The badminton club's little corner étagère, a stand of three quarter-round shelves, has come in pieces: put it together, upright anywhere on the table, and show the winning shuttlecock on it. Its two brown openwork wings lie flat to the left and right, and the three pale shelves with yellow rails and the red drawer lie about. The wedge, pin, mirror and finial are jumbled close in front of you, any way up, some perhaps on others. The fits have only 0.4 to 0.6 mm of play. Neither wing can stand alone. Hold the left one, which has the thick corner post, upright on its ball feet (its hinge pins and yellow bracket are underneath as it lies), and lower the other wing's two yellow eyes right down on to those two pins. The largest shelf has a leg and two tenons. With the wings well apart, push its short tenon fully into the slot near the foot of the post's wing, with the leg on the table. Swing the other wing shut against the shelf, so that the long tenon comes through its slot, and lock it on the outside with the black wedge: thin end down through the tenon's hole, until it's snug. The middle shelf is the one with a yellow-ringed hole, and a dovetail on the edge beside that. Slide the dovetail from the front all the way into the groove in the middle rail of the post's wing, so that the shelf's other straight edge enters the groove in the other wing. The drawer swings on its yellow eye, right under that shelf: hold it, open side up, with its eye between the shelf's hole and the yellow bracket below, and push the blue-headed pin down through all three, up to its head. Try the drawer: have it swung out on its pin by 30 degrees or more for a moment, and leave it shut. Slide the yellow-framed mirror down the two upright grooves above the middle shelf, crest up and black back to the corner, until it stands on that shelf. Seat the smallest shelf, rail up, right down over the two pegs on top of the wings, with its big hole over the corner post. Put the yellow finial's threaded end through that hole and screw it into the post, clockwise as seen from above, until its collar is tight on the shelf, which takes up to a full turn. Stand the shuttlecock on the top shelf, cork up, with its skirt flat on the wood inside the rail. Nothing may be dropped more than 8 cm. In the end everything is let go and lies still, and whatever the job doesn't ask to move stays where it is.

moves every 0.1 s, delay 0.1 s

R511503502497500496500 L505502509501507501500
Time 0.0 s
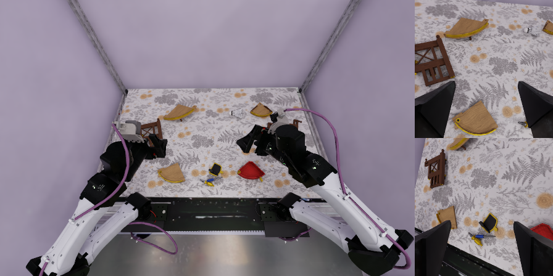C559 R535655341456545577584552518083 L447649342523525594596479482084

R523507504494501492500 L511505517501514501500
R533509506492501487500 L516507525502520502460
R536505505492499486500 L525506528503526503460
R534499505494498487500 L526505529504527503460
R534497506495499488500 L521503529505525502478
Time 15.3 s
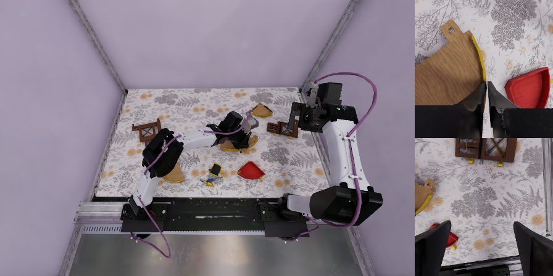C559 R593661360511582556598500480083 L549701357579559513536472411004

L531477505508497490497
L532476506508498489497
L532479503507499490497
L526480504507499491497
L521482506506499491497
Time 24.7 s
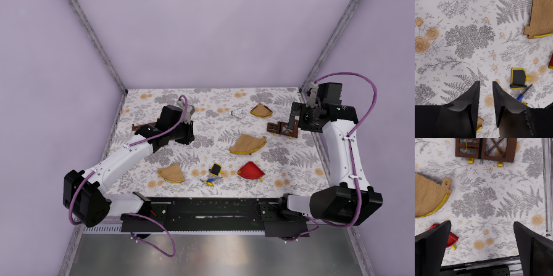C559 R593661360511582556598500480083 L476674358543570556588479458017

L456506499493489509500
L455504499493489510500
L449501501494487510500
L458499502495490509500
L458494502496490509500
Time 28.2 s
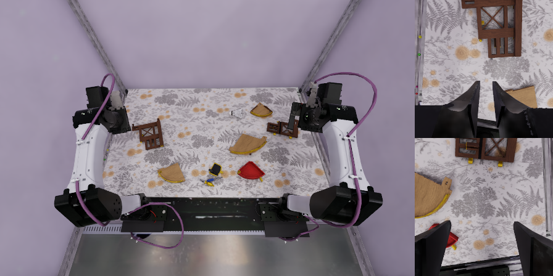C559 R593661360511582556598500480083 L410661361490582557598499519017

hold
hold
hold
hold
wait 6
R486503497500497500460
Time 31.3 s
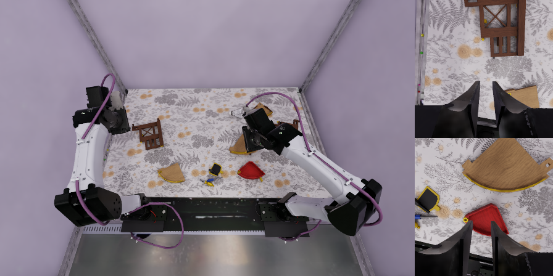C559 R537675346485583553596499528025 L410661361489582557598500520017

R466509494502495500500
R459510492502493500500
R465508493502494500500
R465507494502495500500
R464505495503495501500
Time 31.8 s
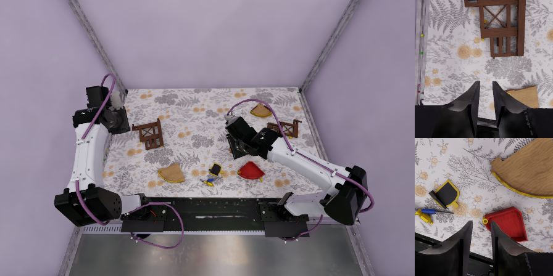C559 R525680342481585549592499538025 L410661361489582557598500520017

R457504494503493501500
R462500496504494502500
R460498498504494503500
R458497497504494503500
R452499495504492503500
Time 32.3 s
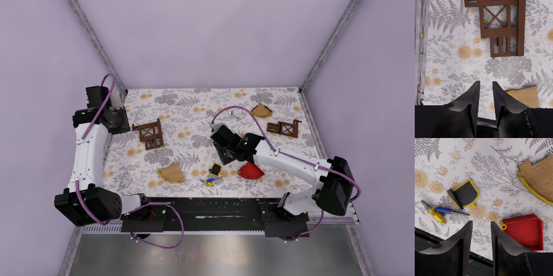C559 R512685338476586546587498548025 L410661361489582557598500520017

R459499496504494503500
R460500495503493502500
R459498495503493502500
R451499493503491503500
R460499493503492503500
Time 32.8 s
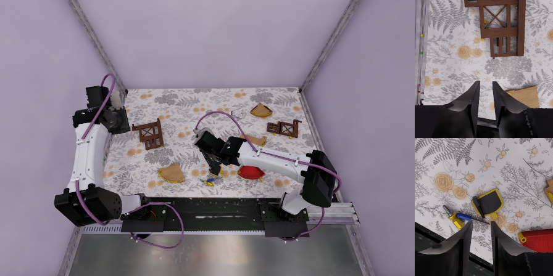C559 R497689334471586543581498558025 L410661361489582557598500520017

R461501492503492502500
R459500492502491502500
R450500490502489502500
R459500491502490502500
R461502489502489501500
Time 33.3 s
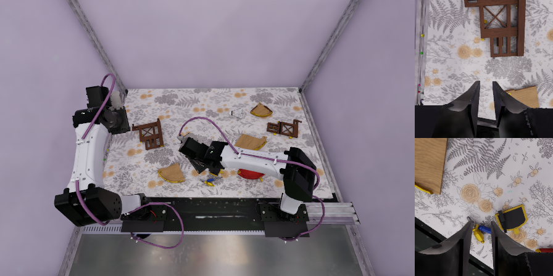C559 R483693331467586540575498566025 L410661361489582557598500520017

R460501488501489501500
R452502487501488501500
R460501487501489501500
R463504486500489500500
R463503486500489500500
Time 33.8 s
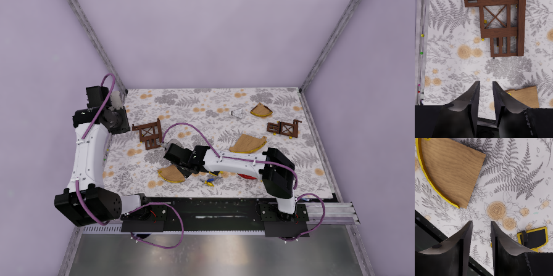C559 R470697327464586536567498574025 L410661361489582557598500520017

R454503486501487501500
R466503486501489500500
R470505483500489498500
R472504485500490498500
R469501488500491499500
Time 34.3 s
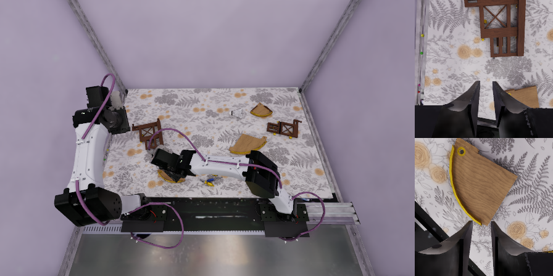C559 R456700325459586531559498581025 L410661361489582557598500520017

R473502487500491499500
R480503487500492498500
R484501488500493499500
R486499490501495499500
R490501492501496499500
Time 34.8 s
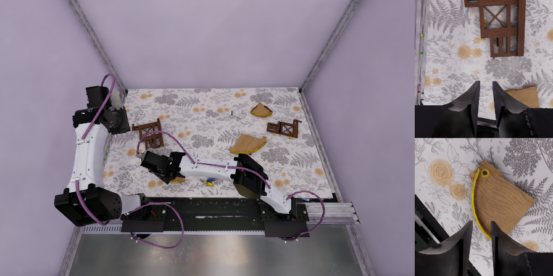C559 R447702323456585529553499585025 L410661361489582557598500520017

R492503494501497499500
R495505495500497499500
R495506496
R493505497
R493502497
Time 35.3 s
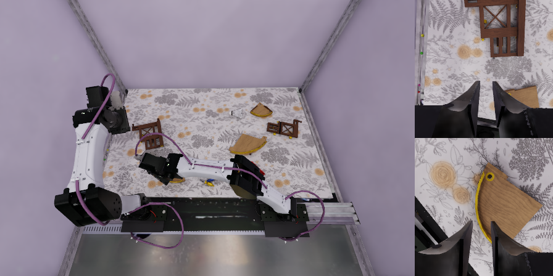C559 R446705322458586527552498585025 L410661361489582557598500520017

R492499498
R492495498501498502500
R492493498502498502500
R493493498502498502500
R493494498501498502500
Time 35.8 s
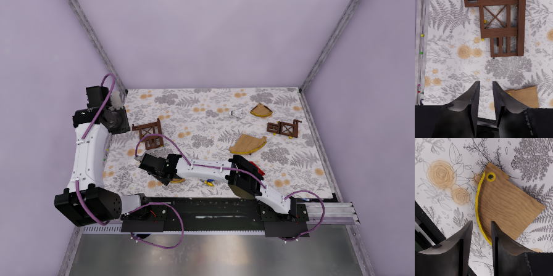C559 R445706322458587527552498586025 L410661361489582557598500520017

R494495497
R495497497
R498499497
R499501497
R500502499
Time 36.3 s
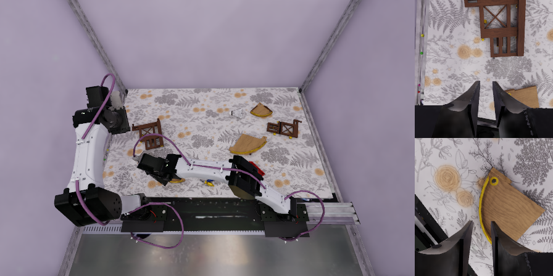C559 R444704322456586527550498586025 L410661361489582557598500520017

hold
hold
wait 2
R497505501500500501500
R494509502499500502500
R492513502499499503500
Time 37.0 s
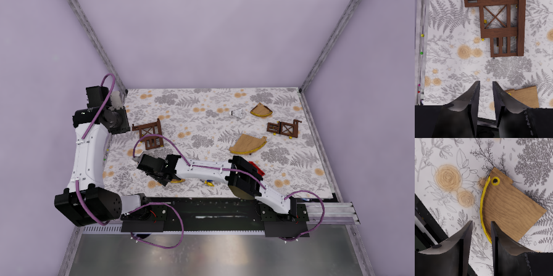C559 R443705322455585527550499586025 L410661361489582557598500520017

R495512501
R498512502
R502513503
R504516503499500498500
R505517503499501497500
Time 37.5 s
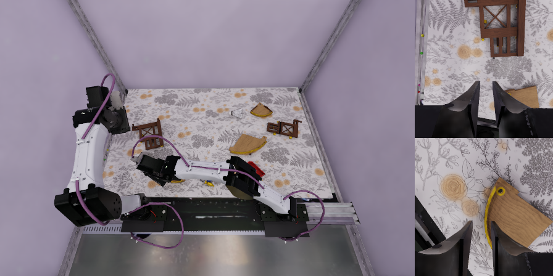C559 R440707322452584526549501587025 L410661361489582557598500520017

R505518503499501497500
R504517503499501497500
R503512504
R504509504
R503505504
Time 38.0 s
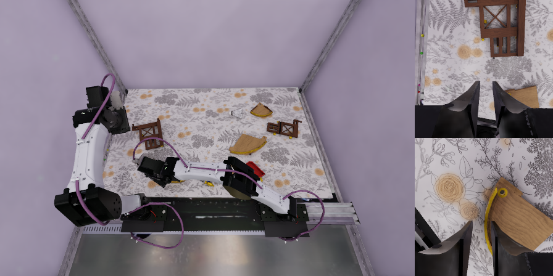C559 R441712321454585526549500587025 L410661361489582557598500520017

R503502503
R503502503
R503502503
R503502503
R502502501
R503502501
R503502501
R503502501
R502501501
hold
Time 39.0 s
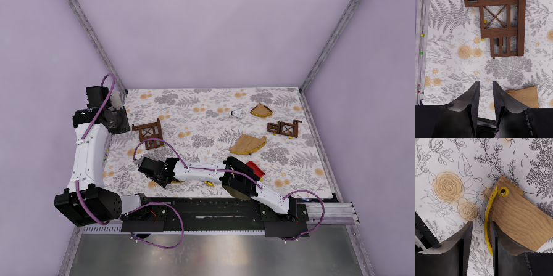C559 R441713321455585526549500587025 L410661361489582557598500520017

hold
hold
hold
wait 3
R500499500500500500475
R500499500500500500475
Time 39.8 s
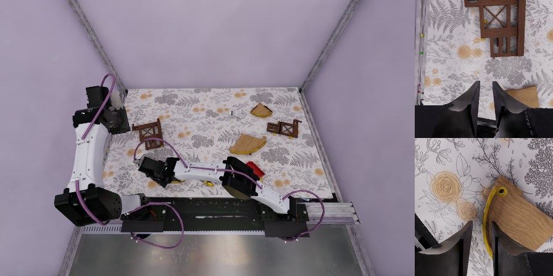C559 R441713322455585526549500587016 L410661361489582557598500520017

R500499500500500500484
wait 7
R502495499
R503492499500500499497
R505486499500498498497
R506480498500496498497
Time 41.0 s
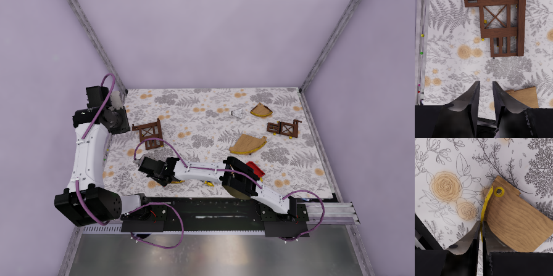C559 R441713322455586525549500587004 L410661361489582557598500520017

R509474498500490497497
R510469499500486498497
R512464500501480499497
R515459500501477499497
R516459498502473502497
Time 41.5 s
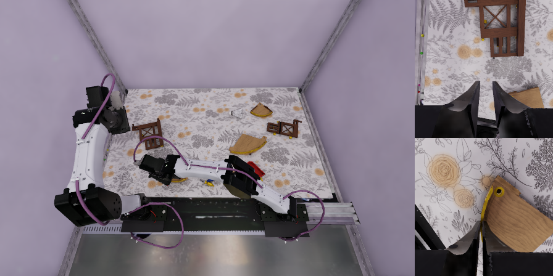C559 R446710321458589518537499593004 L410661361489582557598500520017

R517464496502471503497
R520475494502470503497
R518483494501469503497
R517491494501469504497
R516493494501469506497
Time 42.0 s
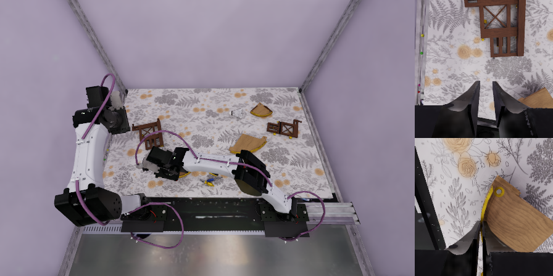C559 R454705321457590504507499600004 L410661361489582557598500520017

R516493494501469507497
R514491493502469509497
R511489494502470510497
R511490493501472510497
R510492493500473509497
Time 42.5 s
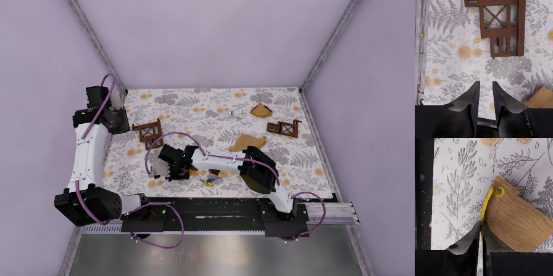C559 R464709320457590489476500597004 L410661361489582557598500520017

R510493493500475509497
R509494493500477508497
R508494493500479508497
R503491494500484508497
R500492495500490507497
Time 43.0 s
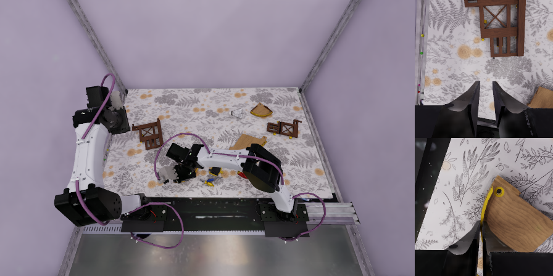C559 R468711319458588479456500590004 L410661361489582557598500520017

R498493496500494506497
R497494496499496506497
R498496496499497504497
R499499495499498503497
R500499495499498502497
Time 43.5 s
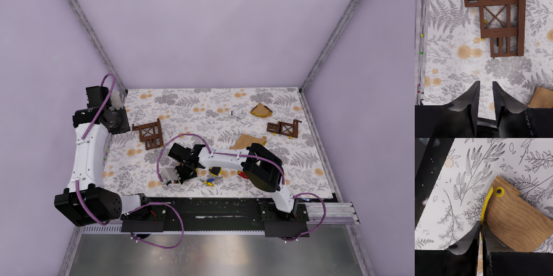C559 R468712319456587477451499587004 L410661361489582557598500520017

R500501495499498502497
R501503495499498502497
R502502495
R503502494
R504502494
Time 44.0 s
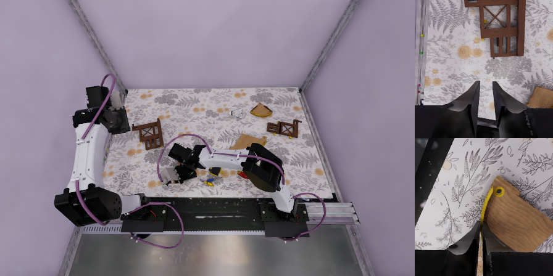C559 R468713319454586477451497587004 L410661361489582557598500520017

R504502494
R504501494
R504501494
R504501495
R504501495
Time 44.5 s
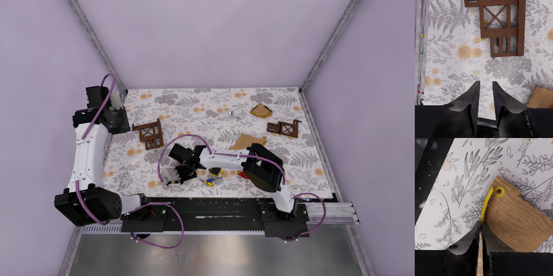C559 R467713319454586478451496587004 L410661361489582557598500520017

R504501495498499498497
R504501495498499498497
R504501496
R504501496498500498497
R504501497
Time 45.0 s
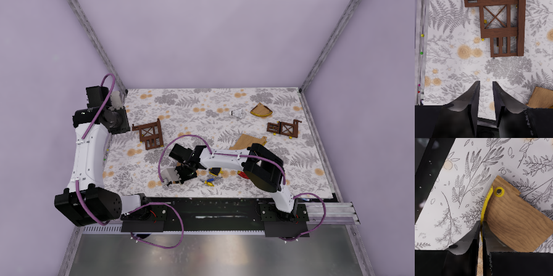C559 R468713319454586477450496586004 L410661361489582557598500520017

R503501497
R503501498
R502501498
hold
hold
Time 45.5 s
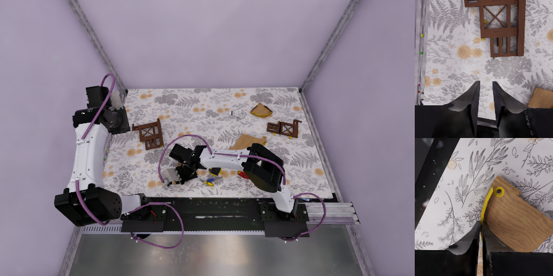C559 R468713318454586476449497586004 L410661361489582557598500520017

R501501501499501500514
R500500501500501500514
R500500501500501500512
R496499503
R496500504
R496500504
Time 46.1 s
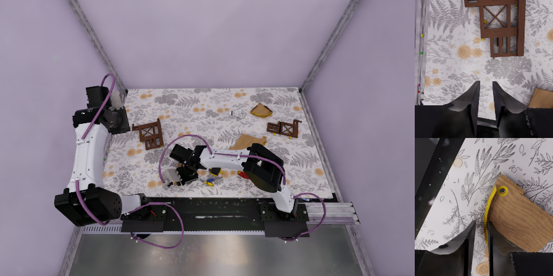C559 R469713317456586474449501586016 L410661361489582557598500520017

R496500504
R496500505
R496500505
R496500504
R496500504
R497500503
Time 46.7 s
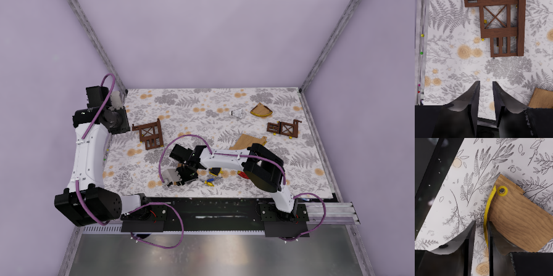C559 R469713318456586475450500587016 L410661361489582557598500520017

R498500503
hold
hold
hold
hold
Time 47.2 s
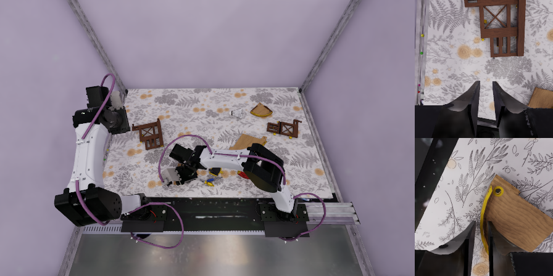C559 R468713318455586476451498587016 L410661361489582557598500520017

hold
R504496499
R506491500 L500499501
R509485500499499499500
R511479500
R514472505500499497540 L498497504502499501500
R514466510500500498540 L497494507504498501500
R512464519501502498540 L502503518508497502515
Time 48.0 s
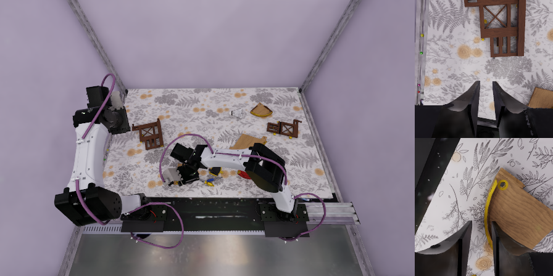C559 R472711319458587475450500587054 L410661361489582557598500520017

R510464525502503498522 L508512528511497502515
R511466528502504498517 L512523535513496502511
R510473520502503498508 L511518529511497502500
R514474522501504497500 L511516531512496502500
R517473526501504495500 L511516533513495502500
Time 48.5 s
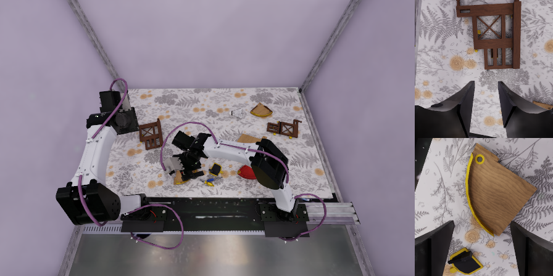C559 R475704328459589480455499589076 L414668369487577563598500521031

R518467534502506495500 L515526535512496502500
R514473529502505497500 L512522527509496501500
R520480526501505495500 L511520528510496501500
R524486522499504492500 L512518529511496501500
R525480528500505492500 L516525531512496502500
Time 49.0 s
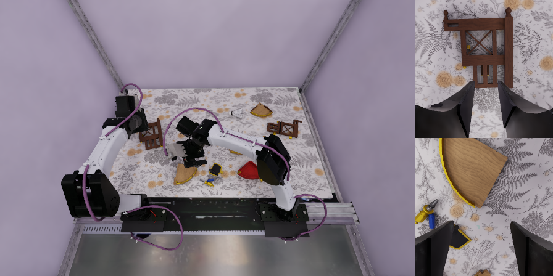C559 R480694339460591487462496592076 L419678377484571568597499523031

R518483524500504495500 L513521525509497501500
R524489525500505494500 L511520523509497501500
R528494524499505492500 L510517523510496501500
R529492530500506492500 L513521524510497501500
R531495536500507493500 L515524521507498501500
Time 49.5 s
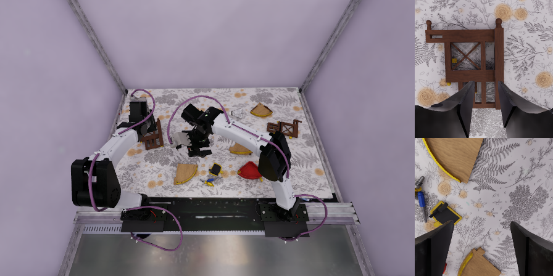C559 R486687351462592494469494595076 L425689384483567572597499523031

R534501537500508493500 L512521519506498501500
R536507534499507492500 L510515518507497501500
R525508522499504493500 L506508513507497501500
R525508521499504493500 L503510510505498501500
R527507522499504493500 L500512509504498501500
